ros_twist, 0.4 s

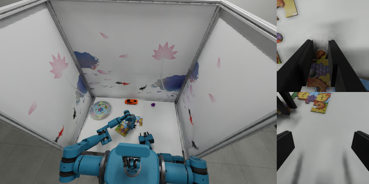R 374 -73 59, 76 19 -63, 25 -97 1, 72. L 464 42 20, -5 -26 -96, -98 22 -1, 18. Camera -83 -29 1294, 65 4 -76, 8 -100 1

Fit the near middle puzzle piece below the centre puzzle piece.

right_twist: {linear: {x: 0.000, y: 0.000, z: 0.000}, angular: {x: 0.00, y: 0.00, z: 0.00}}
right_gripper: {position: 0.072}
left_twist: {linear: {x: -0.001, y: -0.001, z: 0.012}, angular: {x: 0.00, y: 0.00, z: 0.00}}
left_gripper: {position: 0.044}
